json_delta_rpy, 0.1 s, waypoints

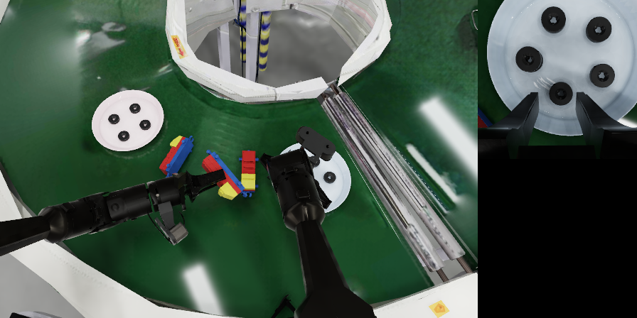R 459 -156 39, 30 -11 -95, -41 -91 -2, 37. L 401 -4 122, 58 -80 -15, -8 -24 97, 31. Camera 168 -115 748, 41 13 -90, 27 -96 -1

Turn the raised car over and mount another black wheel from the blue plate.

{"right": {"position": {"x": 1.1, "y": -11.0, "z": -5.8}, "rotation": {"roll": -1.6, "pitch": -0.5, "yaw": 0.2}}, "left": {"position": {"x": 1.4, "y": 0.6, "z": 5.8}, "rotation": {"roll": -0.6, "pitch": -0.8, "yaw": 0.8}, "grip": 0.00}}
